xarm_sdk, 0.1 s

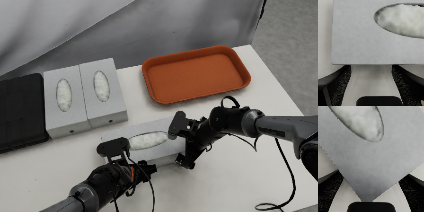R 343 -154 33, 23 31 -92, 77 -64 -3, 96. L 310 25 36, 41 -10 -91, -2 -99 10, 72. Camera 29 18 733, 56 -17 -81, -28 -96 0
right.set_servo_cartesian([342.7, -154.2, 32.5, -178.2, -22.8, 49.4])
right.set_gripper_position(817)
left.set_servo_cartesian([310.1, 25.5, 36.4, 173.7, -24.2, 1.2])
left.set_gripper_position(615)

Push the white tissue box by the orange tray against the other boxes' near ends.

right.set_servo_cartesian([358.0, -120.4, 39.4, -179.5, -24.4, 50.3])
right.set_gripper_position(818)
left.set_servo_cartesian([318.3, 58.4, 37.6, 173.6, -23.9, 2.3])
left.set_gripper_position(614)
